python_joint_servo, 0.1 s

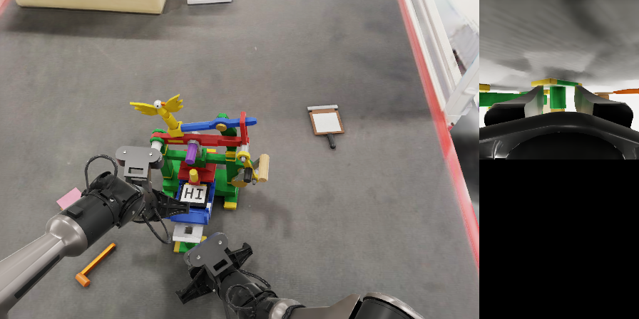R joints 56 119 -48 23 -34 -10, 310 62 22, 62 53 -57, -65 76 0, 36. L joints -27 101 -68 12 42 -29, 375 149 103, 42 -3 -91, 8 100 1, 16. Camera 22 -23 795, 56 0 -83, 1 -100 0
right.servo_j([0.974, 2.074, -0.841, 0.403, -0.592, -0.177])
right.gripper.move(0.036)
left.servo_j([-0.463, 1.769, -1.193, 0.213, 0.731, -0.514])
left.gripper.move(0.016)

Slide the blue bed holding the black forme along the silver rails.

right.servo_j([0.977, 2.024, -0.723, 0.375, -0.655, -0.130])
left.gripper.move(0.000)
